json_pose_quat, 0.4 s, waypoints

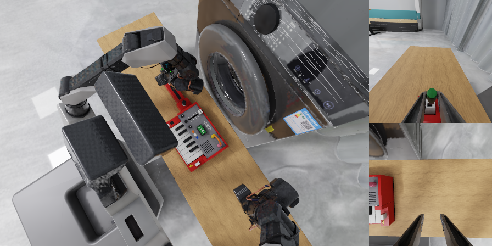R 285 -314 493, 0 0 -100, -5 -100 0, 23. L 341 291 435, 1 76 -65, 100 0 2, 12. Camera 186 -105 1167, 13 19 -97, 83 -56 0
{"right": {"position": [0.285, -0.314, 0.493], "rotation": [0.001, -1.000, 0.024, -0.002], "gripper": 0.023}, "left": {"position": [0.341, 0.291, 0.435], "rotation": [0.288, -0.638, -0.648, -0.301], "gripper": 0.012}}

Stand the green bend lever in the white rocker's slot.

{"right": {"gripper": 0.022}, "left": {"position": [0.340, 0.291, 0.426], "rotation": [0.290, -0.639, -0.647, -0.298], "gripper": 0.000}}
